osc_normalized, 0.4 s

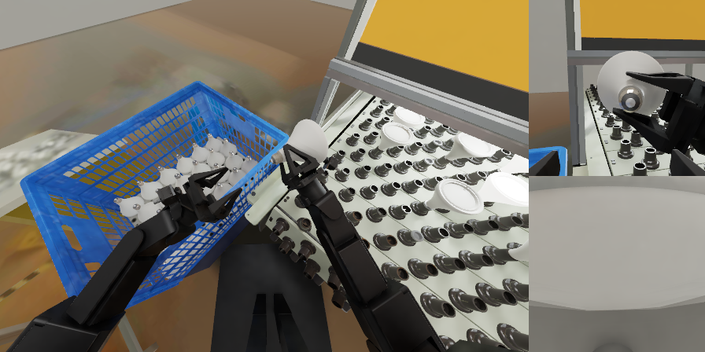R 449 -31 289, 77 54 34, 31 14 -94, 51. L 379 103 276, 54 -80 25, -83 -56 0, 65. Base. Camera 217 24 587, 49 -1 -87, -2 -100 0

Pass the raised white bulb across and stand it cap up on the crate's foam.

[0.006, 0.141, 0.014, 0.166, -0.040, 0.115, 0.76, 0.000, -0.058, -0.009, -0.062, -0.031, 0.004, -0.29, 0.000, 0.000, 0.000]
